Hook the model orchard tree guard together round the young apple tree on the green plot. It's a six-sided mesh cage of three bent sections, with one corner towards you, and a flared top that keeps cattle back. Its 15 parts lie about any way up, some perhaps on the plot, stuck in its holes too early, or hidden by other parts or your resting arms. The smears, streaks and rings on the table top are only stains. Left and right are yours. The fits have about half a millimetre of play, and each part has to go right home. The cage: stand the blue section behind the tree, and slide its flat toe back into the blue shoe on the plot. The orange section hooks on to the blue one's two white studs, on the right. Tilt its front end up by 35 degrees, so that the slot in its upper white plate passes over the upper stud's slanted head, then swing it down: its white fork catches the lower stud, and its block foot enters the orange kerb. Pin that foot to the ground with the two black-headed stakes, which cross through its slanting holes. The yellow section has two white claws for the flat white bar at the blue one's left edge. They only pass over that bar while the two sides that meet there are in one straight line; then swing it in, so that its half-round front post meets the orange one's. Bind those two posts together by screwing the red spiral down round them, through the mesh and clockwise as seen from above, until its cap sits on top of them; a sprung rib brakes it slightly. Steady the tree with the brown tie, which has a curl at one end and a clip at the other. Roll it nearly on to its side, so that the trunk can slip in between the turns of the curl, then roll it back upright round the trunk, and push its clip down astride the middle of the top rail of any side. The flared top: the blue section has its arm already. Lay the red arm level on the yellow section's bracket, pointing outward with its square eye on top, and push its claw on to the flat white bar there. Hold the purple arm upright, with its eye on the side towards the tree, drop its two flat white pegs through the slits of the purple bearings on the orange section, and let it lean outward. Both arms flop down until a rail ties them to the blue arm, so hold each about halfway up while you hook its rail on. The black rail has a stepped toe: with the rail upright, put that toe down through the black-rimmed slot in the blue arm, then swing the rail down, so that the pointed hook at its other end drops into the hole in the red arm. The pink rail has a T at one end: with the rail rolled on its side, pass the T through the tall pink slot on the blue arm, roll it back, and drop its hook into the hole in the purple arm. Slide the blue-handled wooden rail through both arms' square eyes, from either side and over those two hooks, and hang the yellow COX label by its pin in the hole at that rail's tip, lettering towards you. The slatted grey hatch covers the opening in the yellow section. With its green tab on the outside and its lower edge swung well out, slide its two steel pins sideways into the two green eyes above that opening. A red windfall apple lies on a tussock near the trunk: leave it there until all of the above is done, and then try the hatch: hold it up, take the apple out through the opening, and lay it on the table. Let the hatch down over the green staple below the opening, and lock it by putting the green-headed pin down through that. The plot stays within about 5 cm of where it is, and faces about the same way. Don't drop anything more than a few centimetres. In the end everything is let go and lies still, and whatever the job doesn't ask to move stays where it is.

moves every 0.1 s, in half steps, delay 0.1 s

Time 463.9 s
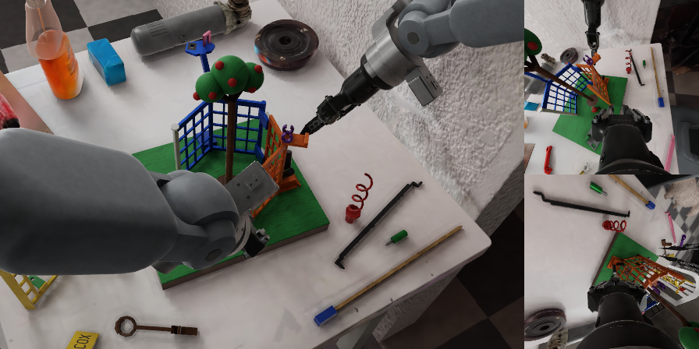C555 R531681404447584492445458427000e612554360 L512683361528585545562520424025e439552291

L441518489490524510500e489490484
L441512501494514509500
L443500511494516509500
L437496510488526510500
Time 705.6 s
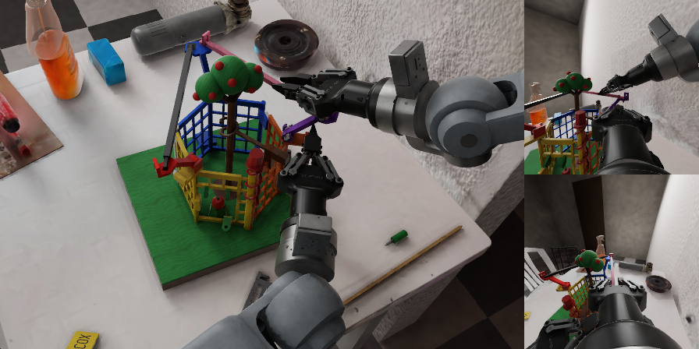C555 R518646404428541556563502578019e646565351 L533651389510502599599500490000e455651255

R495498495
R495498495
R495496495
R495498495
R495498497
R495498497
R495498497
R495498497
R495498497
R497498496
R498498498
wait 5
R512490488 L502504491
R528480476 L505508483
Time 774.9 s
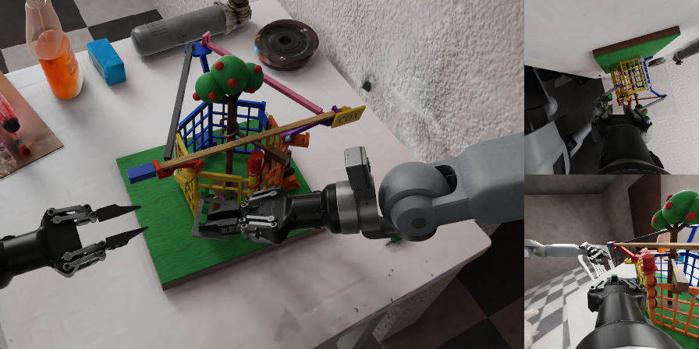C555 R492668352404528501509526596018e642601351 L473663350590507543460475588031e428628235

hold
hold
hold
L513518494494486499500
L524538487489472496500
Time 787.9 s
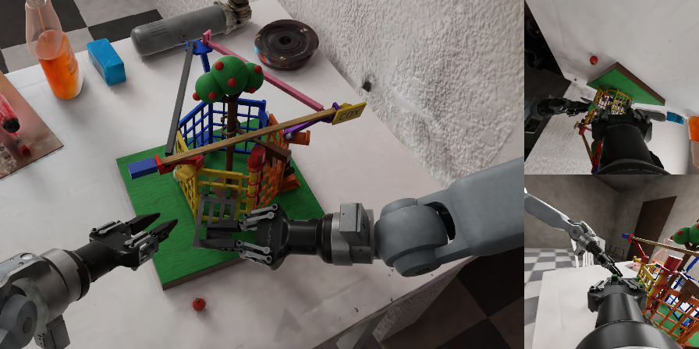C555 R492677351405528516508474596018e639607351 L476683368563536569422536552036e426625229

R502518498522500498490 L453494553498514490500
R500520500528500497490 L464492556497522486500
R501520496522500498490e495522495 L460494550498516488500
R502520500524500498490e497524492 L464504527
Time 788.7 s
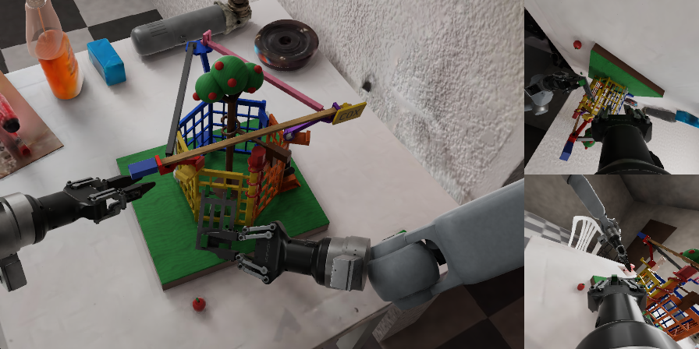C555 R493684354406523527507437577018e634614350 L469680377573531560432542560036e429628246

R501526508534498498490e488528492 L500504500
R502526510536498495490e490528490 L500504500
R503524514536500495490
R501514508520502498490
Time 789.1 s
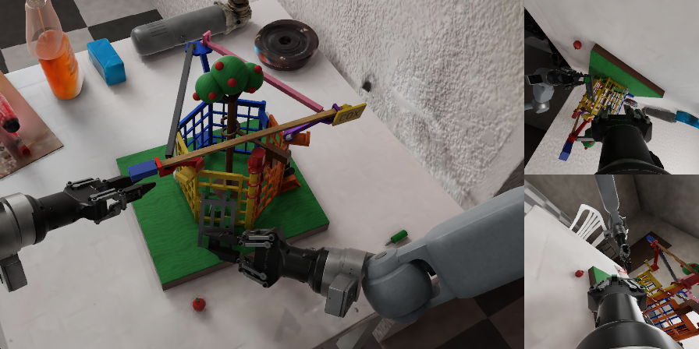C555 R493688356407517532505418558018e632618350 L469681377574531560433542560036e429628246

R501512506518500499490
R502512510522500498490
R502514510522500496490
R501510504512500498490
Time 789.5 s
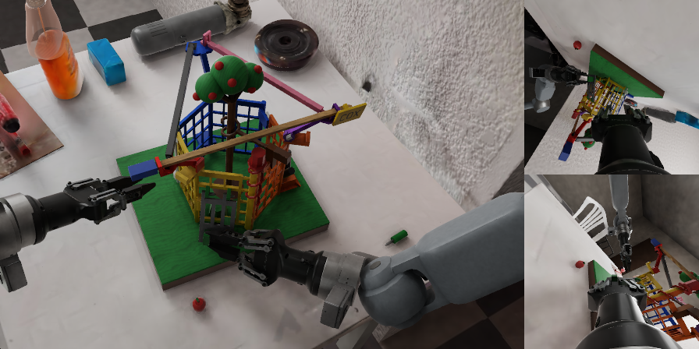C555 R493690358407513534504411545018e629620350 L469681377574532560433543560036e429628246

R501508504510500498490
R501508508514500497490
R501508508516500499490
R501508508516500499490e497514492
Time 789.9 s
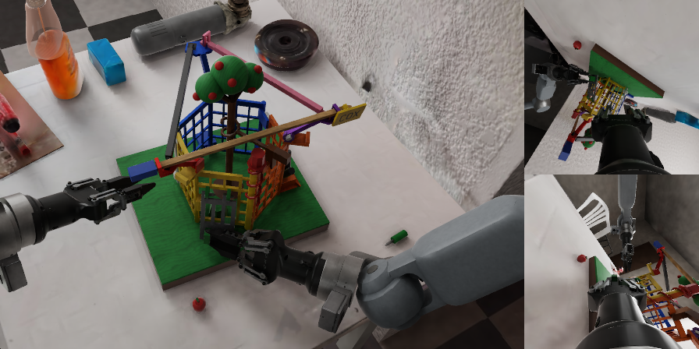C555 R493691360407510535504407536018e628622349 L469681377574532560433543560036e429628246

R501508506514500497490
R500506502
hold
hold
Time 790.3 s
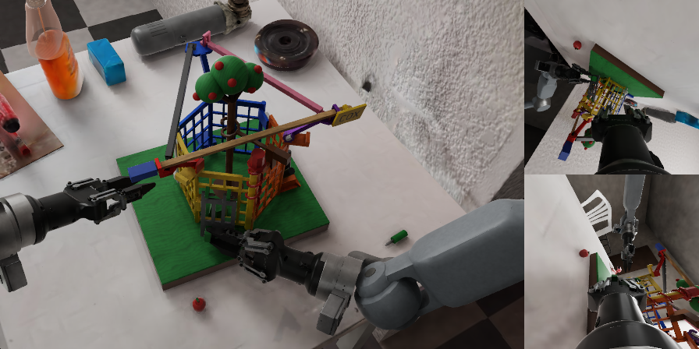C555 R493692361407509536503405531018e627623349 L469681377574532560433543560036e429628246

hold
R502502500498500500516
R502502500498500500516
R500502498500500500514
R497498492500500500505
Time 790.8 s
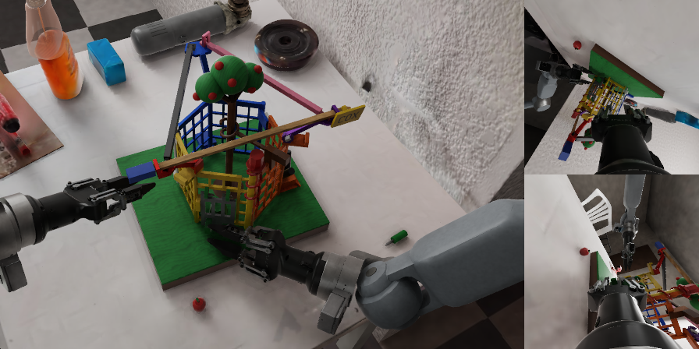C555 R494692362407509537503405530033e627623349 L469681377574532560433543560036e429628246

R495496493
R494496491
R494496491
R494496491
R494496491
R494496491
R494496491
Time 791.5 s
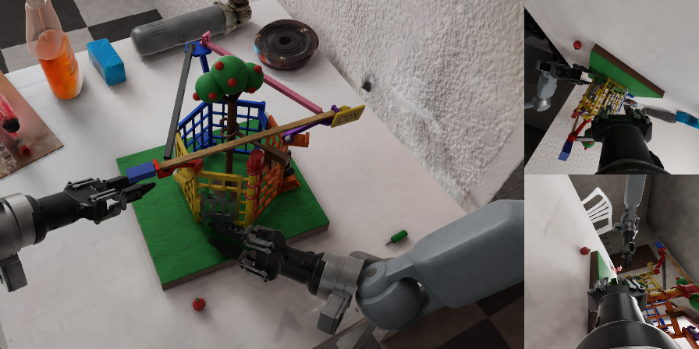C555 R494692361407509537503405530033e627623349 L469681377574532560433543560036e429628246

R495498493
R497498496
hold
hold
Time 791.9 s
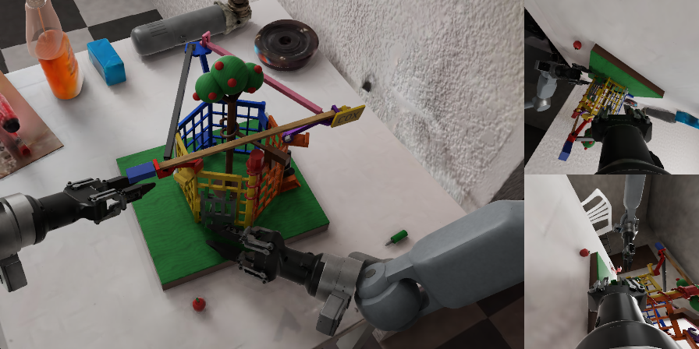C555 R493692360407509536503405531033e628623348 L469681377574532560433543560036e429628246

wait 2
R521498490
R543496482
R557498479495500495496
R558498481492502491500
R553492492488506482500
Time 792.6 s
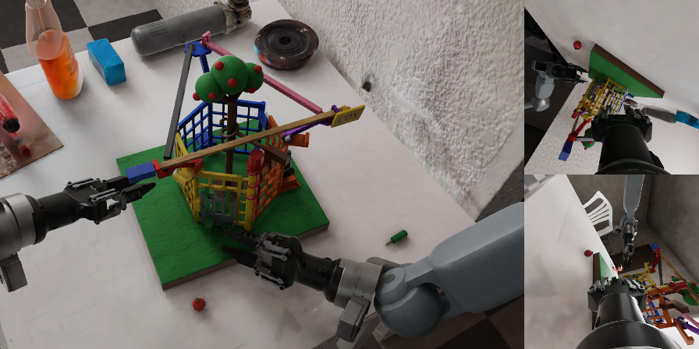C555 R503691357408513537500406533030e636619347 L469681377574532560433543560036e429628246

R550494497483510473500e560454493
R547484499481510473500e559452491
R545482500481510475500
R546482506483510473500
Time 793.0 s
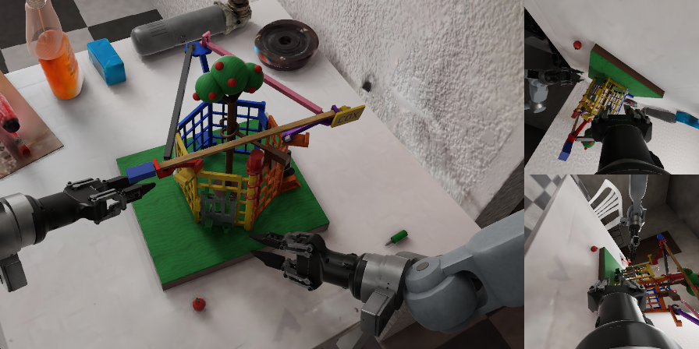C555 R514692357416537540484413546030e646610346 L469681377574532560433543560036e429628246

R544484506483510473500
R545484512483510473500
R548486516485508472500
R548484520485508472500
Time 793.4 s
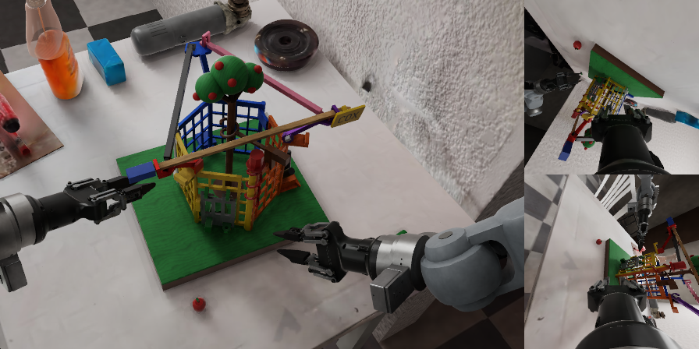C555 R524691359430560538469425559030e652600346 L469681377574532560433543560036e429628246

R551486521485510472500
R551484523487508472500e515462495
R555486522486506470500
R559490522484508470500
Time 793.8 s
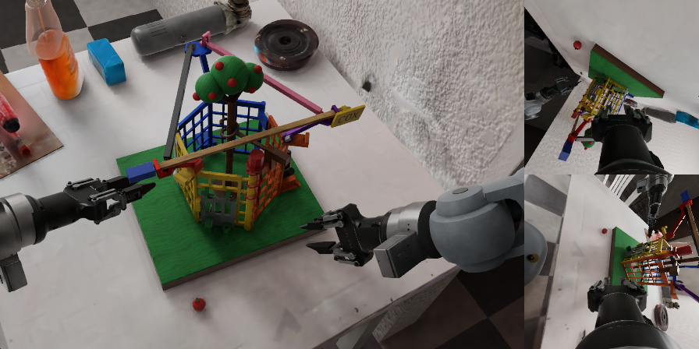C555 R536691362447578533458442570030e655591346 L469681377574532560433543560036e429628246

R563496521484506470500
R569502520487504472500
R573508523487504472500
R552508517492504479500e488458510
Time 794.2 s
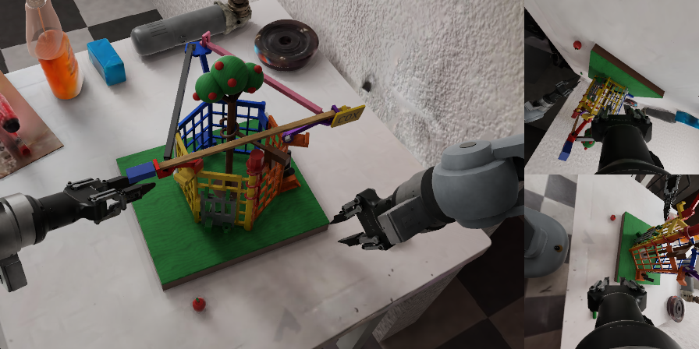C555 R551691364468592523449462578030e655582347 L469681377574532560433543560036e429628246

R550506517492502481500e486460511
R565510512487500476500e493468505
R554508518490502481500
R549504521490502481500
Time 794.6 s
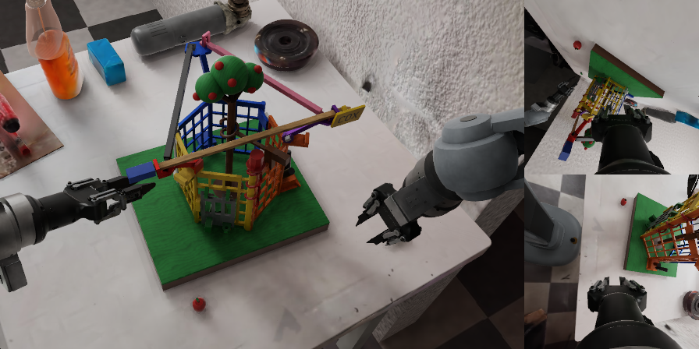C555 R560693366479596517446474580030e653576348 L469681377574532560433543560036e429628246

R552504517488500480500
R547502524490500481500
R530502517494500489500
R523502514494500491500
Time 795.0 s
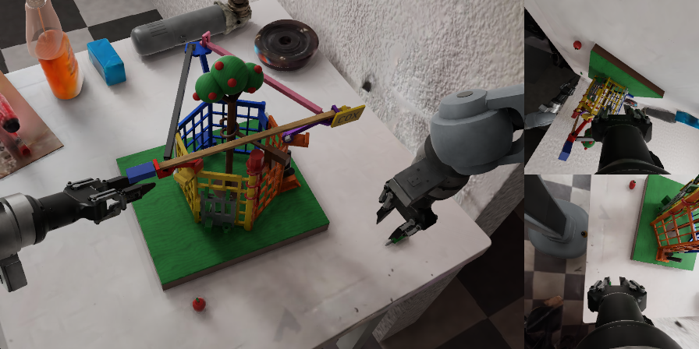C555 R569694368492599508443489581030e651573349 L469681377574532560433543560036e429628246

R526502509494500491500
R525500514496500491500
R521500512497500492500e483478509
R516500511497500494500e483478509
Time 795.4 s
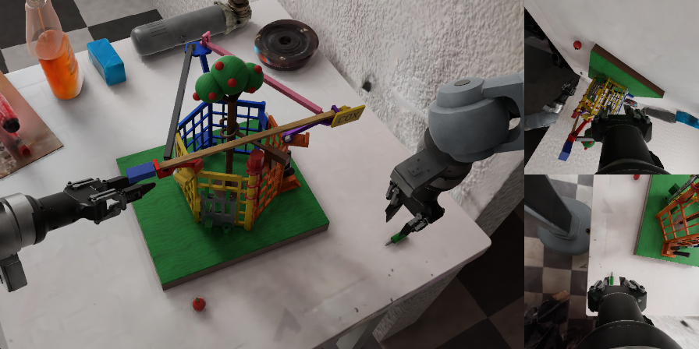C555 R573694369496600504443495582030e649571350 L469681377574532560433543560036e429628246

R516500511497500494500
R516502507497502494500
R514502508497502494500
R513500506497500494500
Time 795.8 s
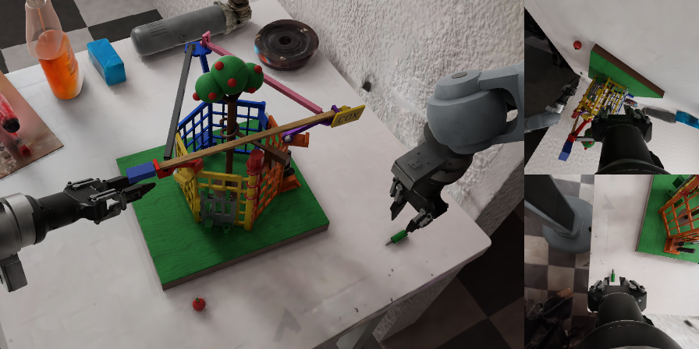C555 R576694370500600501443499582030e647568351 L469681377574532560433543560036e429628246

R510500508
R505500507e491486504
R503500504e491488504
R503500506
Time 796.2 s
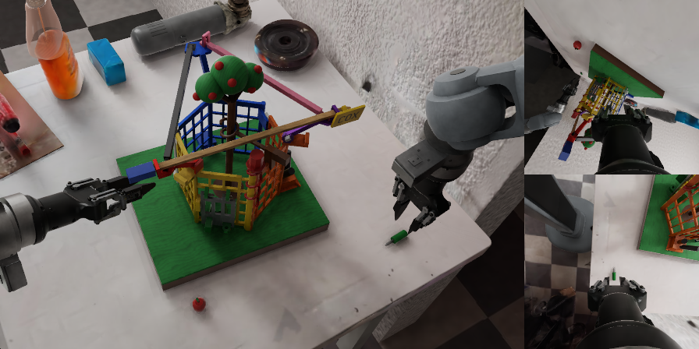C555 R577694370501600501442500582030e646567352 L469681377574532560433543560036e429628246

R503500504
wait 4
R501524504
R500540502
R503538495
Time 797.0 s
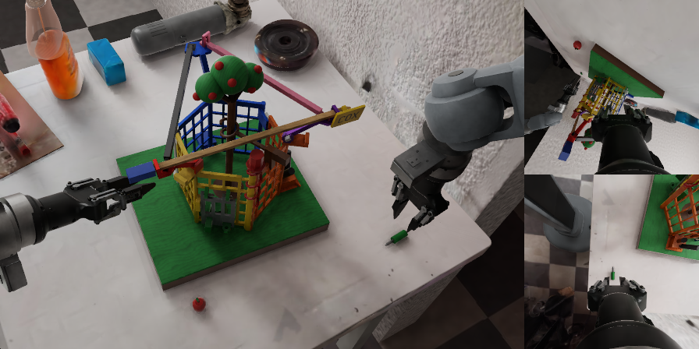C555 R577698371501600502443499582030e645568352 L469681377574532560433543560036e429628246

R502532498
R502530500
R502526498
R502520498e483500509
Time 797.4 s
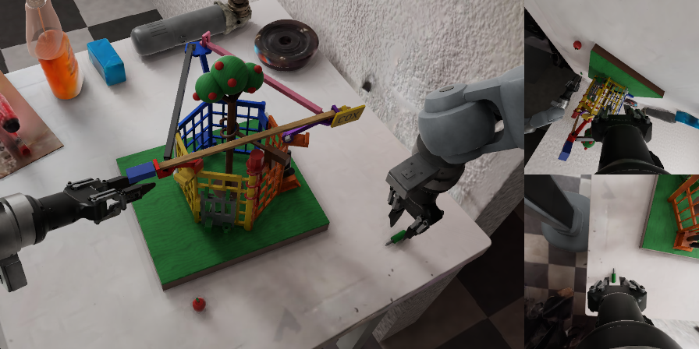C555 R577704371501600501443500582030e643571354 L469681377574532560433543560036e429628246

R500516498e481496510
R502514502
R500512502
R502514498
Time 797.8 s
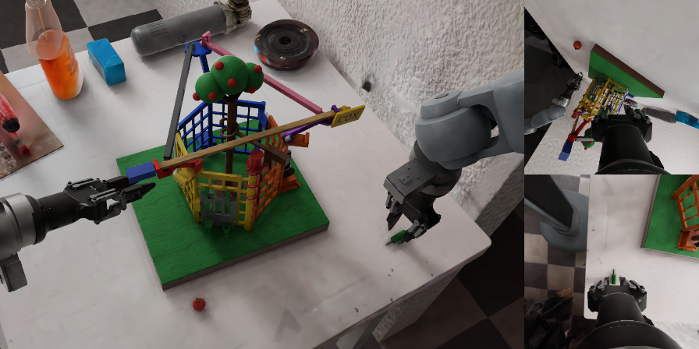C555 R577706371501600502443499582030e641571355 L469681377574532560433543560036e429628246

R502512498
R502510498
R502508498e483492507
R500506498500498498470e481488508
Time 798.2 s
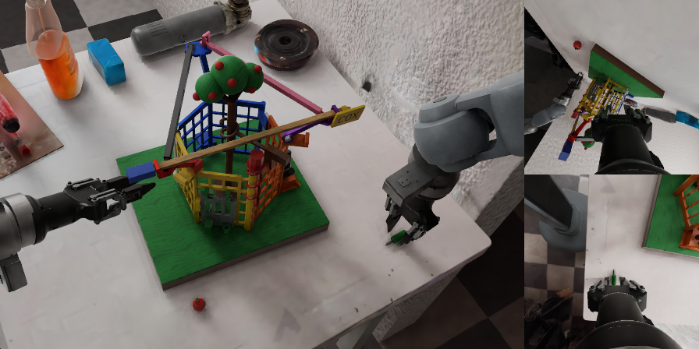C555 R577708371501600501443500582030e640571355 L469681377574532560433543560036e429628246

R502502500500498498470
R502502502500500500480
R502502500500500500488
R502502500500500500488e491492504
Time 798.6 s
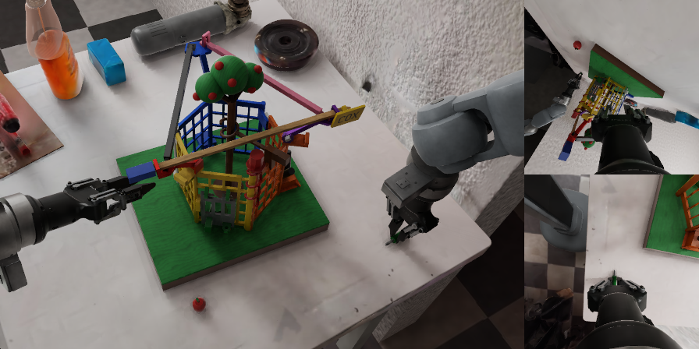C555 R577708371502600501442500582013e638570356 L469681377574532560433543560036e429628246

R502502500500500500488e491490504
hold
hold
hold
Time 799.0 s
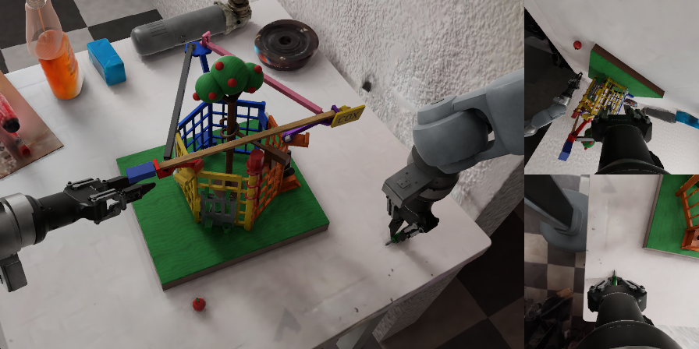C555 R577708371501600501442500582013e638568356 L469681377574532560433543560036e428627243

hold
R502472500 L510474466489494498493
R502444500 L520450431479488496493
R483446497505492503490 L530444419479490498494
R472462489509484504490 L540454430481494497500
R468472480507482505490 L535464435483494495500
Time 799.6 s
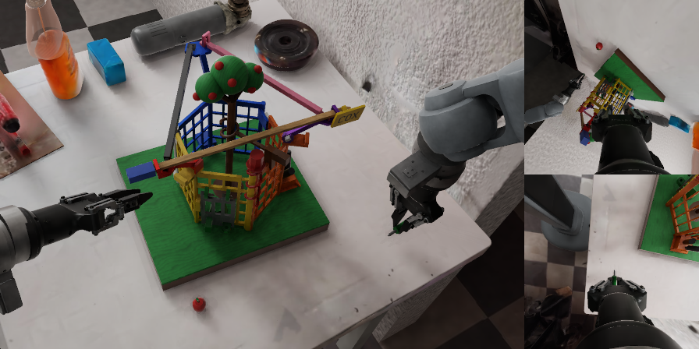C555 R575699370500600504438497578013e639563355 L472673364569539561429553546029e423619229

R461480479507480505490 L528468434481492495500
R458486479509478506490e479480506 L528474430479490498500
R457488477509478506490e477482506 L528474432481492497500
R461488477509476506490 L530480429481492495500
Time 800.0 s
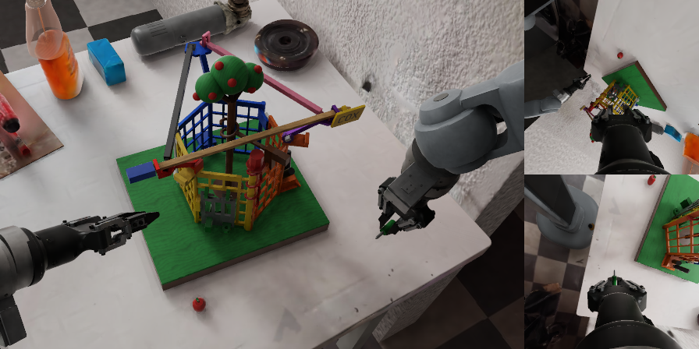C555 R567695367495599510428489568013e637560355 L476667351565546560427561532029e420609217

R459490477509476506490 L530484429479492496500
R461490477509478506490 L530488429479492498500e487418464
R459490477509478506490 L528494430481492497500e490414467
R459488477509476506490 L527504428479490498500
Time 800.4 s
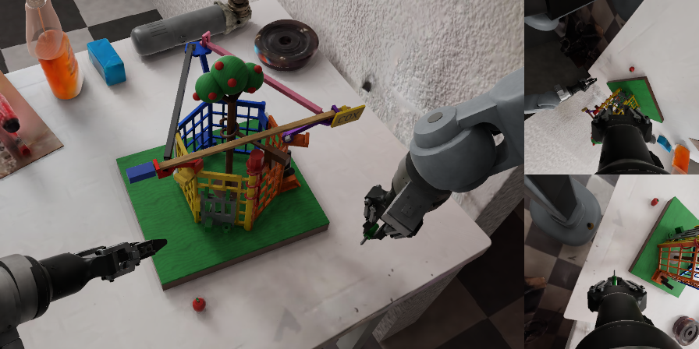C555 R558693363487598516419481555013e633559356 L480665338562553558428567517029e418594209

R461488477509478506490 L526508430479490496500
R453488474512474508490 L521502458489496498500
R444486470514468508490e457486510 L509502484
R440486464514466508490e453484511 L504502497
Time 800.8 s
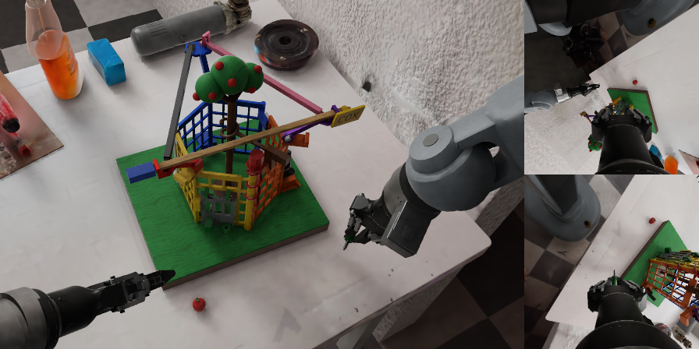C555 R548690359478595522411472536013e628557358 L483666329560556556428569508029e418584206

R441484468514466510490
R443484468514466510490
R441484468514466510490
R441486468514468510490
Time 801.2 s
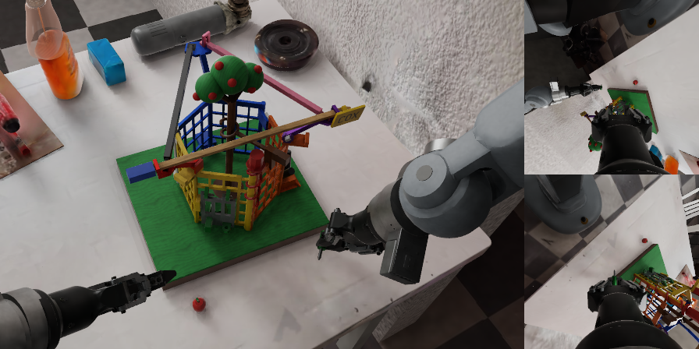C555 R536687353466591525408462510013e619555359 L483666329560557556428569507029e418584206

R441486468514468510490
R443488466514466508490
R443488466514466508490
R443486468514468510490e469510506
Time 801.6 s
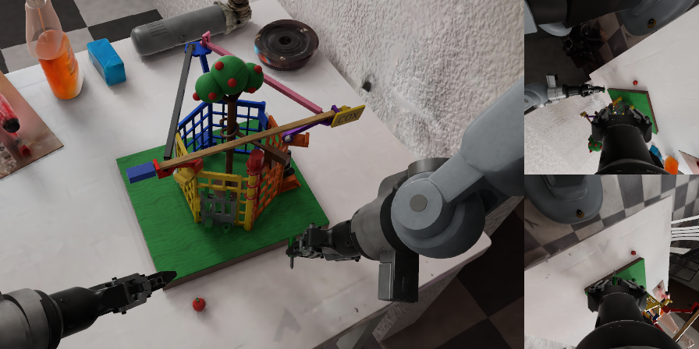C555 R522683347452584525413456480013e610554361 L484666329560557556428569507029e418584206

R442484470516468509490e475514507
R441486466514468510490
R439486467514468510490
R442488470514468510490
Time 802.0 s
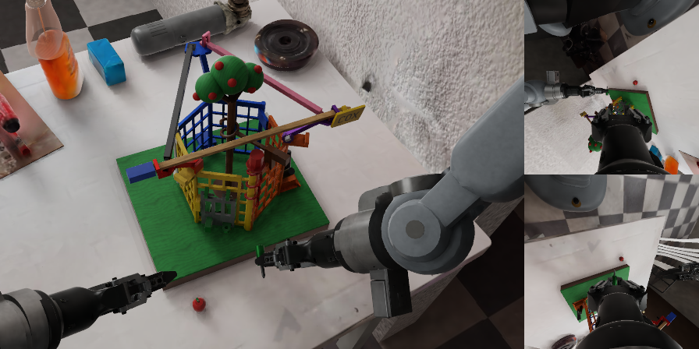C555 R511680341442578521422453459013e604555361 L484666329560557556428569507029e418584206

R442488472514466510490e478516504
R466494484509480504490e505524507
R469494487507486505490
R462490483507482507490
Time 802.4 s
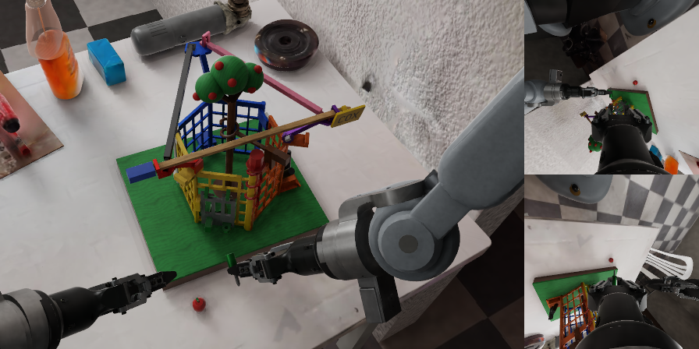C555 R501677337434573516434454440013e600557362 L483666329560557556428569507029e418584206

R460490481507480507490e497520505
R478494490505488503490e516528507
R483498495502494502490
R480496491505492503490
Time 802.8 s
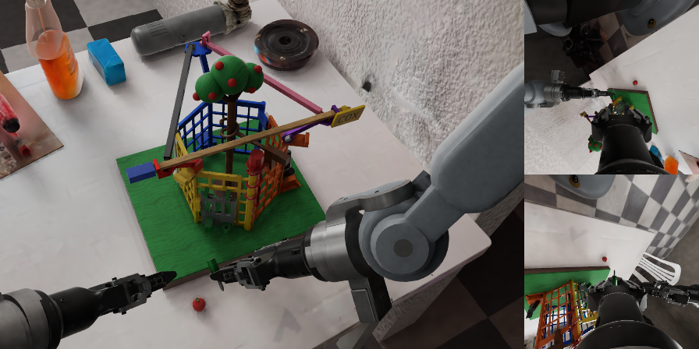C555 R497676334431571513441455433013e600560363 L483666329560557556428569507029e418584206

R478494490505490503490e505520505
R484496491503492504490e515526505
R487496496503496504490
R489498496502494502490
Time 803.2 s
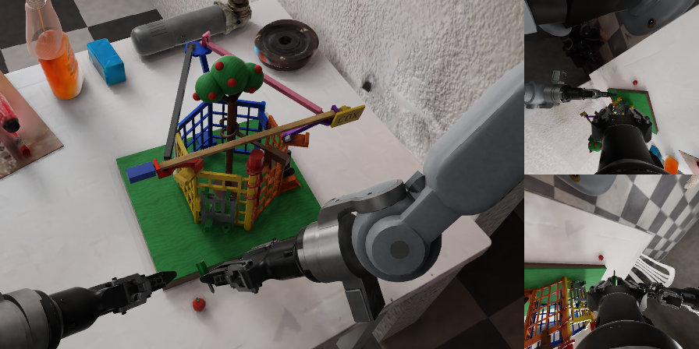C555 R494675333429570511446455429013e601562363 L483666329560557556428569507029e418584206

R487498494502494502490
R485496497502494502490e511520504
R487496494502494502490e515522503
R494498499
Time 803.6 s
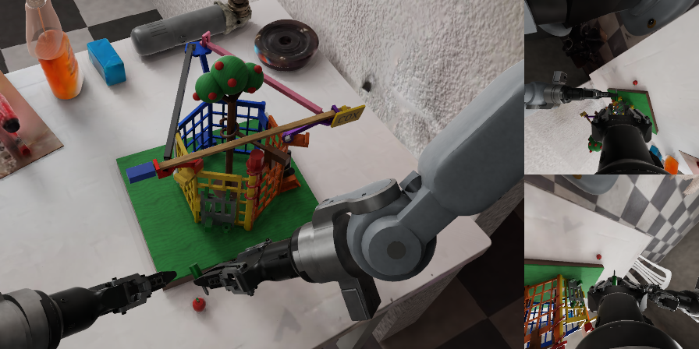C555 R492675332428569509449456426013e601564364 L483666329560557556428569507029e418584206

hold
hold
hold
L512510510500502502500
L524520518
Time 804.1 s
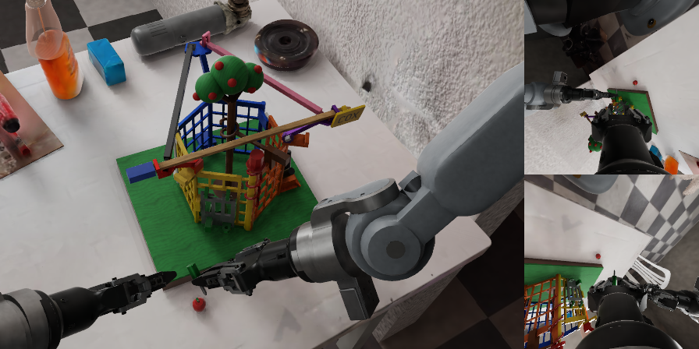C555 R491675332428569508450456426013e602565364 L484667329560558556427568507029e418586206

L526516522502502500500
L518512519502502502500
L511510514
L510508512
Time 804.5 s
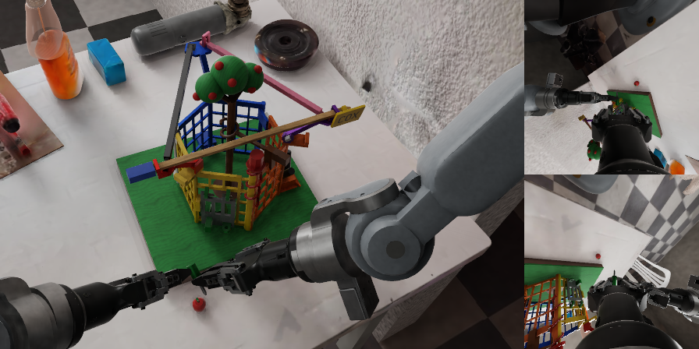C555 R491675332428569508450456426013e602565364 L489670332560557555427568509029e418594208

L508508511
L508506509
L506506509
L506506509
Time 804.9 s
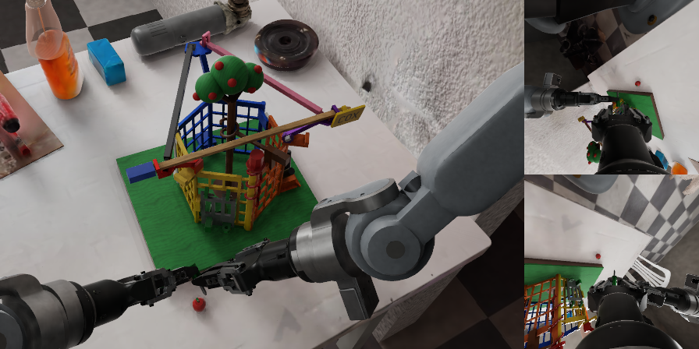C555 R491675332428569508450456426013e602565364 L490672334560558555427568509029e419597209

L506506509
L503504508
L503504506
L501502504500500500471
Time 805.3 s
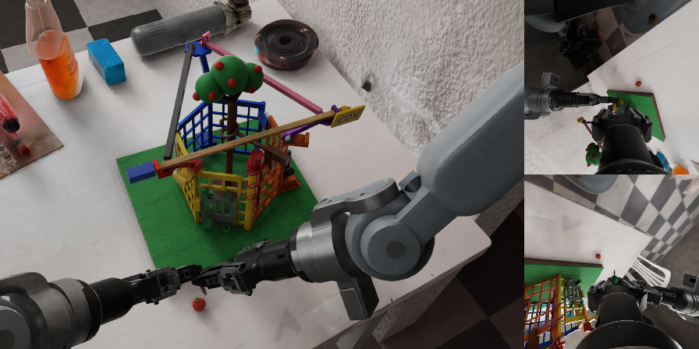C555 R491675332428569508450456426013e602565364 L491673335560558555427568509024e419599211

L501500504500500500471e497494507
L499498504500500500482e497494507
L498498502500500500489
L498498502500500500488
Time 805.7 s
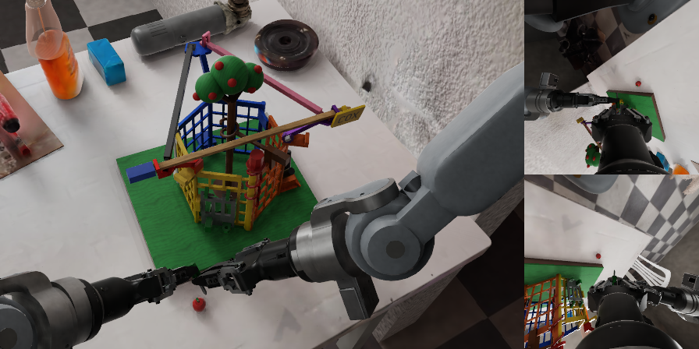C555 R491675332428569509449456426013e602565364 L491673335560558555427567509012e418599211

L498498502500500500488
hold
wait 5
R500500500500500500514
R500500500500500500513
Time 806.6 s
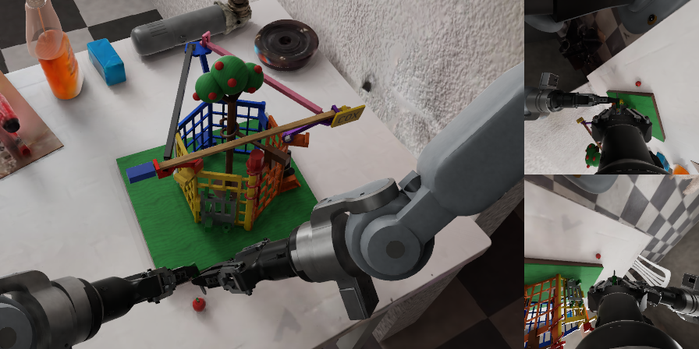C555 R491675332428569509450456426013e602565364 L491673335560558555427567509012e418599211

R500500500500500500511
hold
hold
hold
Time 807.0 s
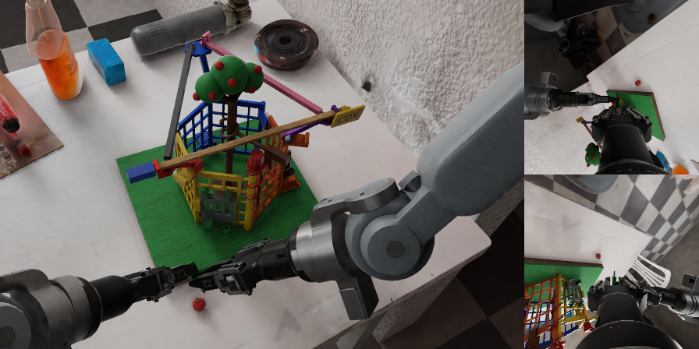C555 R491675332428569509450456426024e603564363 L491673335560558555427567509012e418599211

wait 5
R516484497
R534470496
R544462496
R544462496e565480490
R541466521510496508500e581490487 L507504515510496508490
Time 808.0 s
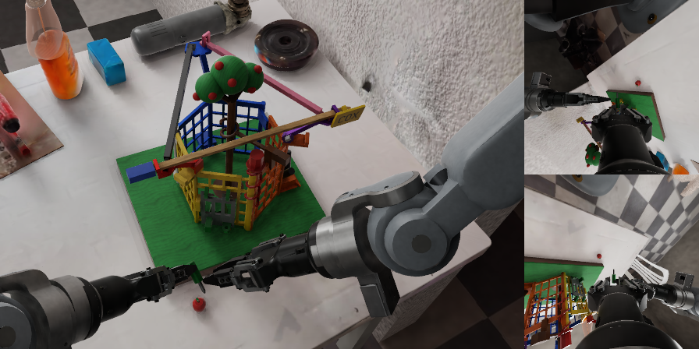C555 R499667331427567509451457424024e613560362 L491673336559558557425566510012e419600211

R537470548515492517500 L512510530520492519490
R530488543510496510500 L517508517514496512490
R530490549512496512500 L515506517514496512490
R527482560520490519500 L507510529520492519490
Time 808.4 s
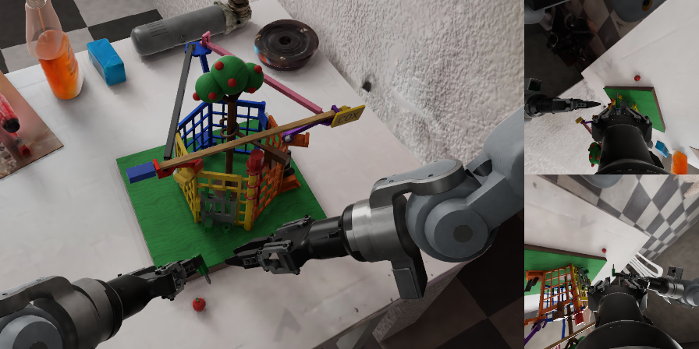C555 R503663337420559509461459418024e625559359 L492675341550557565419557513012e419603212

R531494557514496512500 L515508517514496512490
R529492558515496514500e565522480 L514508520514496512490
R528484562520490519500e578532473 L508510531520492519490
R529498558512498512500 L516508519515494514490
